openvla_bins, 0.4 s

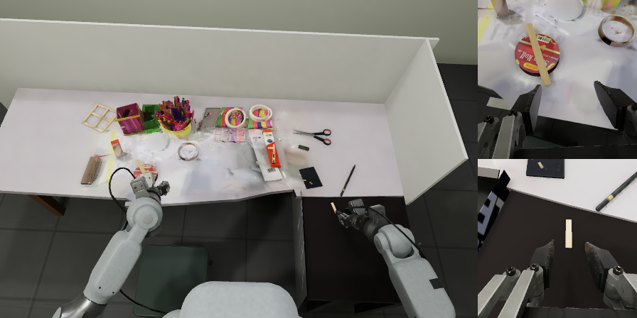R 382 194 1251, -19 -11 98, 96 -23 16, 37. L -299 95 1213, -13 -17 98, 95 -29 8, 57. Camera 1233, 2 -48 -88

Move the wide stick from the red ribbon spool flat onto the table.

128 128 128 128 128 128 91 110 115 146 97 122 106 91
